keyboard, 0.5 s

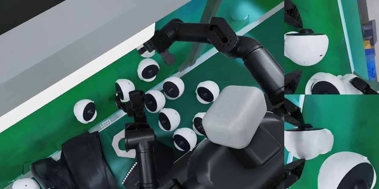R 22 1150 718, -21 87 44, -75 14 -65, 75. L -76 1176 460, -29 53 80, 95 7 30, 92. Camera 1256, 0 94 35, 100 0 0

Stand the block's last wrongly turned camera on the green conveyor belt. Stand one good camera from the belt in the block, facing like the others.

R> f11 z17 L> a1 f1 s1 x1
